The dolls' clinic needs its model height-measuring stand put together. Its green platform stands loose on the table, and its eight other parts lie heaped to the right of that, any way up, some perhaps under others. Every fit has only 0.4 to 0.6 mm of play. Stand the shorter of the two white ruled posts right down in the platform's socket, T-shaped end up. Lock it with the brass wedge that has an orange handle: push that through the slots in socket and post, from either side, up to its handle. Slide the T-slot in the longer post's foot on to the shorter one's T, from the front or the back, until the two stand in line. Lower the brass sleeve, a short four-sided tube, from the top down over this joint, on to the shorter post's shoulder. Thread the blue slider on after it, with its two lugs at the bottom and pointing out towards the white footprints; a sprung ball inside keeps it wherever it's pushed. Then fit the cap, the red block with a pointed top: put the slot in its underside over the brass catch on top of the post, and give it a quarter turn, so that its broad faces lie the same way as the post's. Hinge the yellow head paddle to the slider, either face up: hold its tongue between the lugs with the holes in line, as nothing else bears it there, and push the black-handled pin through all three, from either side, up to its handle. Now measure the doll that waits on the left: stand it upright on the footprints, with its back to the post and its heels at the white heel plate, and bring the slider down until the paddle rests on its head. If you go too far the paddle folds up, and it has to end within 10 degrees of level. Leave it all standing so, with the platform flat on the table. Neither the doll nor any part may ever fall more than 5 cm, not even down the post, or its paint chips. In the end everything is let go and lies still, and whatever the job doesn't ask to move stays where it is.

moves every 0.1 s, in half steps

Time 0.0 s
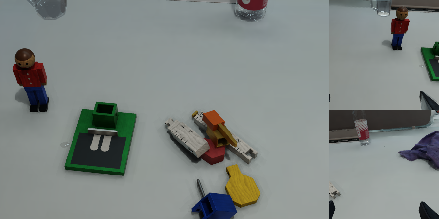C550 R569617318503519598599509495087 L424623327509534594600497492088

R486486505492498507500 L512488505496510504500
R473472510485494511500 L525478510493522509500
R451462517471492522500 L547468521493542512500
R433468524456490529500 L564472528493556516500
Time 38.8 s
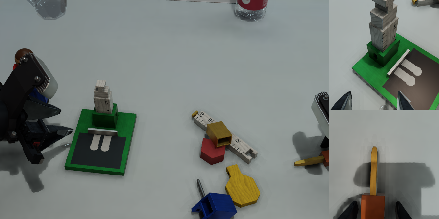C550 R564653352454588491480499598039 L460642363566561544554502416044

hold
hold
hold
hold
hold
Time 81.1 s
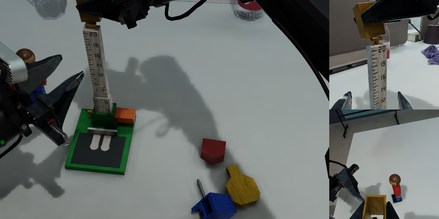C550 R469592374408539509516515598019 L467609363566494575575501434044

R497482492502496506490
R499484492
R500484494
R500484494
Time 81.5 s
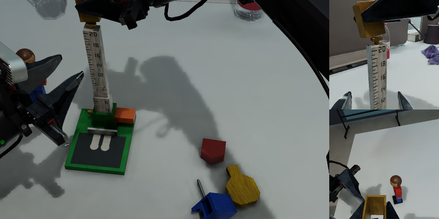C550 R469592373408538508515515598019 L467609363566493575575501434044

R500486496
R500490498
R500494498
hold
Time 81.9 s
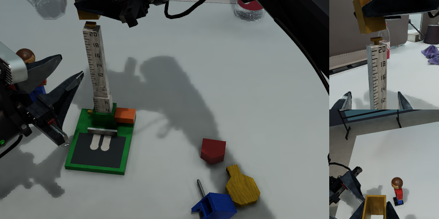C550 R469590373407537508514514598019 L467609363566493575575501434044

hold
hold
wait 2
L504500500498488500500
L510500499498476500500
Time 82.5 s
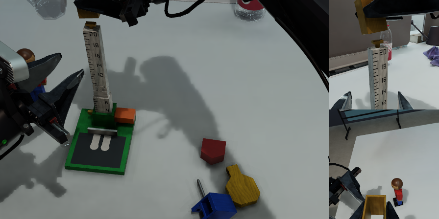C550 R469590373407537508514514598019 L468608363562493578578501437044

L514504499496464500500
L512508501496456500500
L512508505498450502500
L511506509498448502500
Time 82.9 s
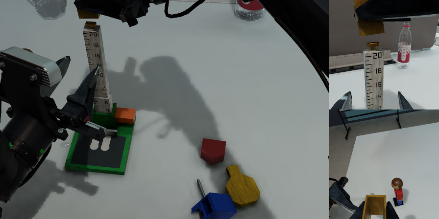C550 R469590373407537508514514598019 L472608363540493592592500460044

L509506517498450502500
L508506524498450502500
L504508532496462504500
L503508540496476504500
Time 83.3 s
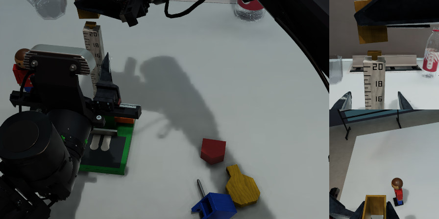C550 R469590373407537508514514598019 L474607368513492599599499487044

L502508536496488504500
L504510526496496506500
L503510514496500506500
L502512506496500506500
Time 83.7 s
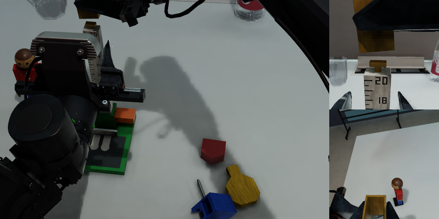C550 R469590373407537508514514598019 L474606372509493599600499491044

L504512502
L504510502
L504510500
L504510500
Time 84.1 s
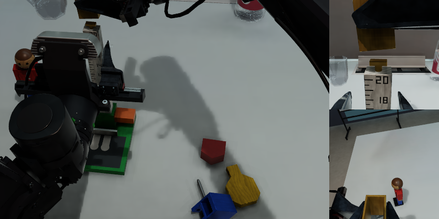C550 R469590373407537508514514598019 L474607372509493599600500491044

L502508500
L502504500
hold
hold
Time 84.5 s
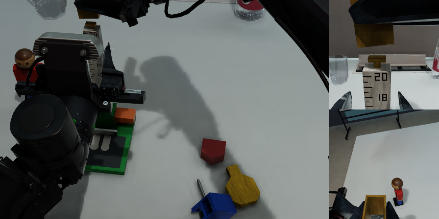C550 R469590373407537508514514598019 L474608372509494599600501491044

R498504500 L502502500500502500472
R498506498 L502500500500502500472
R498506496 L500500500500500498484
R496502496 L498500500500500498495
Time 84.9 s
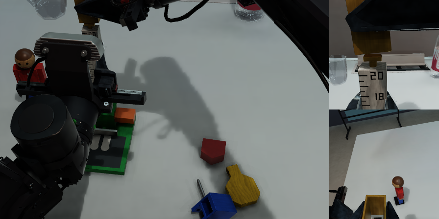C550 R469591372407537507514515598019 L474608372510494599600501490022

R496504498 L498500500500500498495
R498508500 L498500500500500500495
R500510502 L500500500500500500505
R500510502
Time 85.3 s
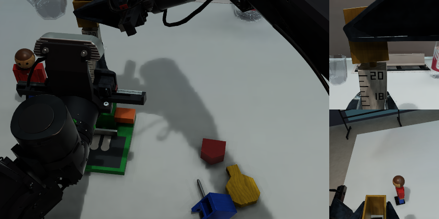C550 R468593372407537507513515598019 L474608372510494599600501490022

R500510502
R500510502
R500506502
R500504502
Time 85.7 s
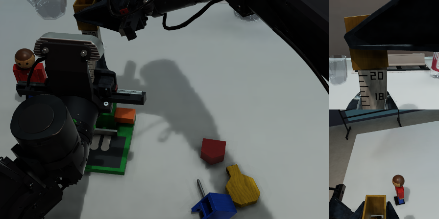C550 R468594372407536507513514598019 L474608372510494599600501490022

R500504502
R502504502
R502504502
R500504502
R500504502
R500504502
R502504502
R502504502
R500504502
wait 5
R500502502
R498502502
hold
R498500500
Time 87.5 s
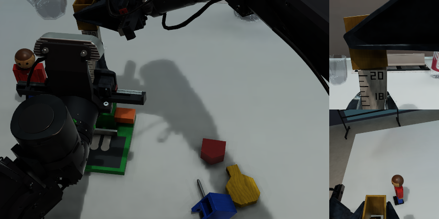C550 R468594372407537508514514598019 L474608372510494599600501490022

R496500500
hold
R496500498
R498500496
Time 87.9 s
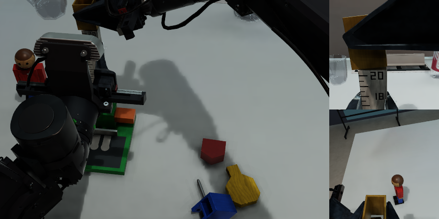C550 R468594372408537508514514598019 L474608372510494599600501490022

R498500494
R497500492
R497502490
R497502490502498500490
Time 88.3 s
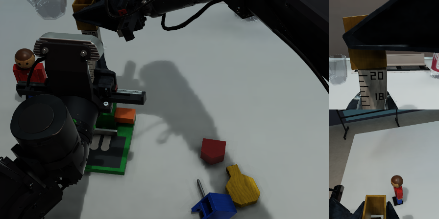C550 R468594372407536509515513598019 L474608372510494599600501490022

R497502490504496498490
R497502490508496497490
R497502490510496497490
R497504490512498497490
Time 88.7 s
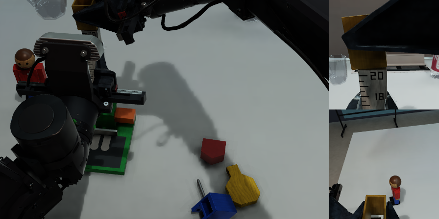C550 R468594372408537511514507599019 L474608372510494599600501490022

R497504490512498499490
R497504490512496497490
R497504490510496497490
R497506492506498498490
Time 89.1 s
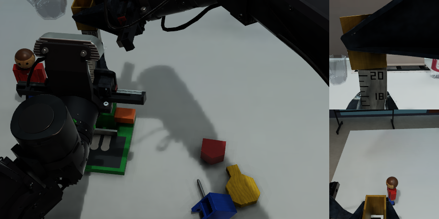C550 R468594371408537513514499599019 L474608372510494599600501490022

R500506494
R502506496
R504506496
R506506496
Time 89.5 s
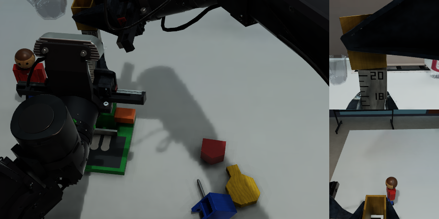C550 R468594371408536513514498599019 L474608372510494599600501490022

R508506493
R505506492
R503506490
R501506490
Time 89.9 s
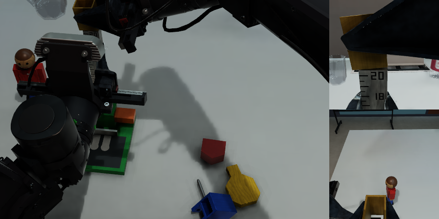C550 R469594371408536514514497599019 L475608372510494599599501490022

R501506490
R501508492498498502490
R502508494498498504490
R502508496496496506490
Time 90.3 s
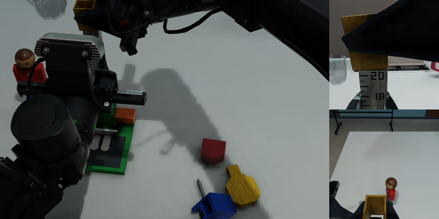C550 R469594371407534514513496599019 L475608372510494599599501490022

R502510496496496506490
R502510496496494506490
R500510498496494506490
R500510498496498504490
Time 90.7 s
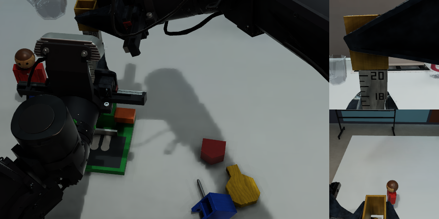C550 R469594371405530512511496599019 L475608372510494599600501490022

R498510498496502504490
R500512500496508502490
R500512500496510502490
R500516498496502502490
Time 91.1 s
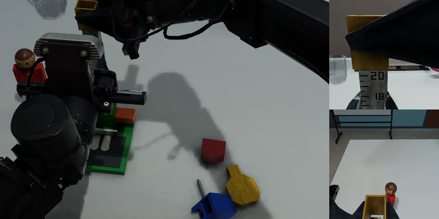C550 R469594371405527515514497599019 L474608372510494599600501490022

R498522498496496500490
R500520498
R500520498
R500522498
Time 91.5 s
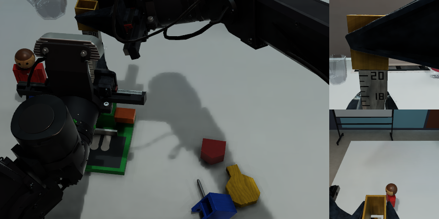C550 R469594371404525514513497599019 L474608372510494599600501490022

R500522498
R500520498
R500520498
R500520500
R498520500
R500520498
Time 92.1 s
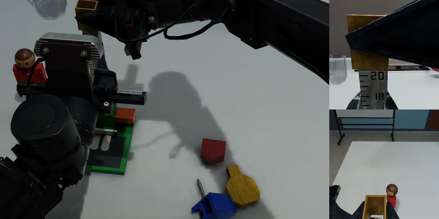C550 R469594371404525513512497599019 L474608372510494599600501490022

R498518496
R498518498
R498510498496500498490
R498500498498500498490
R498492498500500498490
R498486498502500500490
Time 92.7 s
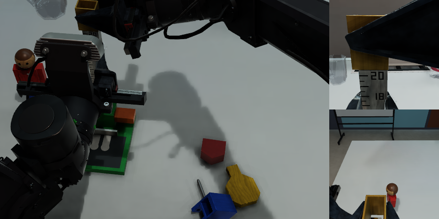C550 R469594371404526513513497599019 L474608372510494599600501490022

R498480500
R498476502500500500490
R498474502496498498490
R498472500492498499490
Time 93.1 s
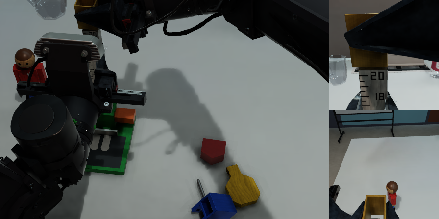C550 R469593371405530513514501599019 L474608372510494599600501490022

R498472498492498499490
R498472498492498497490
R498472500490498497490
R498474498490498497490
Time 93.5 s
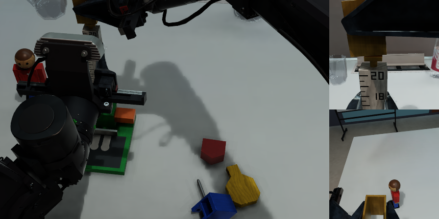C550 R468592372407535510514509599019 L474608372510494599600501490022

R498476496490498497490
R498478496492498499490
R498482496496498500490
R498482494498496502490
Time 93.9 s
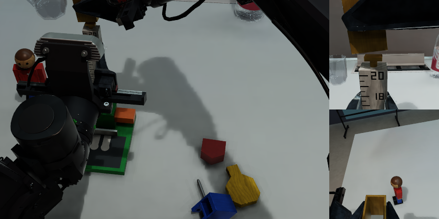C550 R468592373408539508515515598019 L474608372510494599600501490022

R498484494
R498484494502496504490
R498482496504496506490
R498480496504496506490
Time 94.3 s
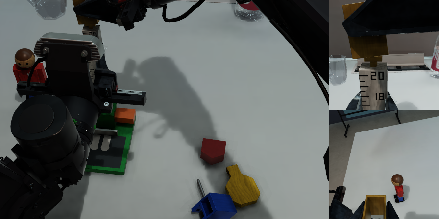C550 R468592373408540508515516598019 L474608372510494599600501490022

R498478496504496506490
R498478496504498506490
R498478496504498506490
R498480496504498506490
